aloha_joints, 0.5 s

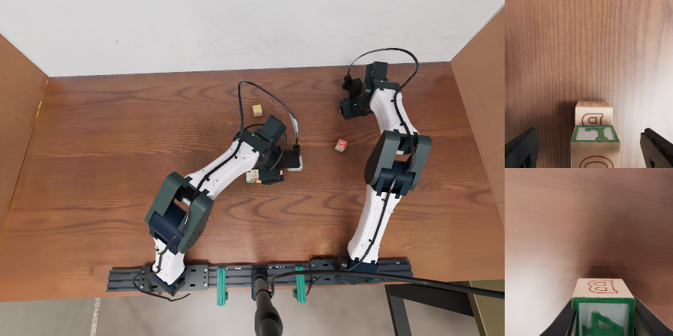R joints -11 139 114 -47 -7 -21, 535 -339 37, 33 6 -94, 18 -98 0, 29. L joints -39 118 86 -43 20 48, 309 -73 66, -2 -42 -91, -100 0 2, 65. Camera 44 15 864, 33 -1 -94, -4 -100 -1
[-0.675, 2.061, 1.508, -0.754, 0.349, 0.835, 0.69, -0.194, 2.427, 1.996, -0.827, -0.128, -0.359, 0.30]

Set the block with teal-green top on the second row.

[-0.580, 1.853, 1.437, -0.863, 0.326, 0.780, 0.70, -0.139, 2.243, 1.982, -1.040, -0.175, -0.519, 0.19]
